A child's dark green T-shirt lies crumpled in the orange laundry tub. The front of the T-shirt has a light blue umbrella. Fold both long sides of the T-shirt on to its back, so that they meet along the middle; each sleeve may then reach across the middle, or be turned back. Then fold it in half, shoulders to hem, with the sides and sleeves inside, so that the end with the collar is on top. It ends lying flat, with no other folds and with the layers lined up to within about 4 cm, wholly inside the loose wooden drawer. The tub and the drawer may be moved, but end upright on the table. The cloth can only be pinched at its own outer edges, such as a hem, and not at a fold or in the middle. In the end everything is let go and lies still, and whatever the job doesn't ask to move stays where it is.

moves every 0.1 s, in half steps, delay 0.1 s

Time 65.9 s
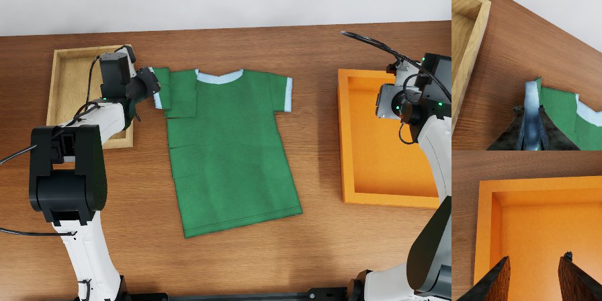C568 R587683359507579561599499489034 L445708390521563575586452516011

L496496511
L496496511
L497498509
L498498506
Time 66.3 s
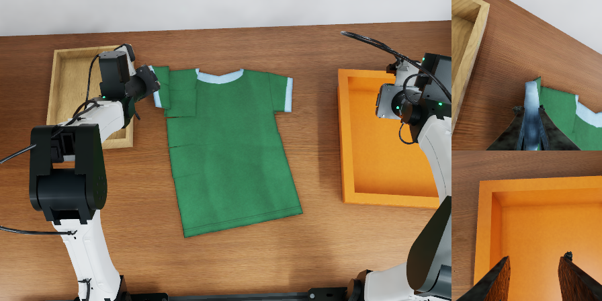C568 R587683359507579561599499489034 L445708391522563575586451515011

hold
hold
hold
hold
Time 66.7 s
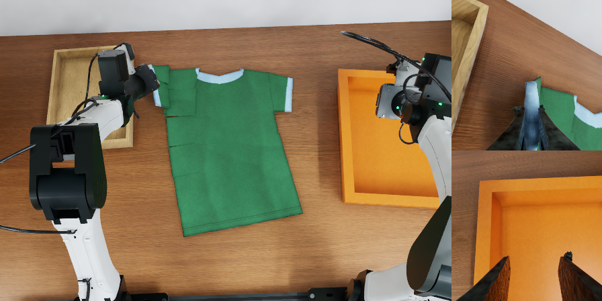C568 R587683359507579561599499489034 L445708391523562575586451515011

hold
R478510516500498500500
R453520533497496501500
R442528542496496501500
R437536551493500502500
R442534554494502500500
R446528554
